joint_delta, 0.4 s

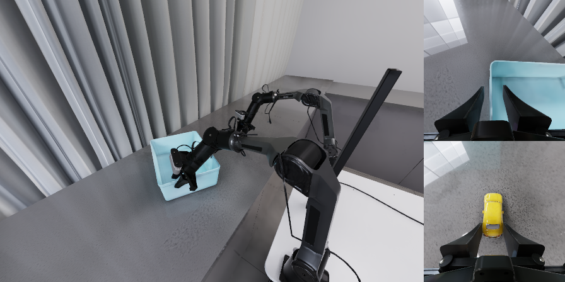R joints 3 119 -94 30 61 -66, 452 -184 39, 20 43 -88, 85 -53 -7, 42. L joints -13 106 -81 42 55 -93, 442 337 97, 44 49 -76, 84 -51 16, 35. Camera 105 584 533, 49 -67 -55, -81 -59 0

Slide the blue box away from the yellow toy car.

R572451447447530618495 L509498503496488506478
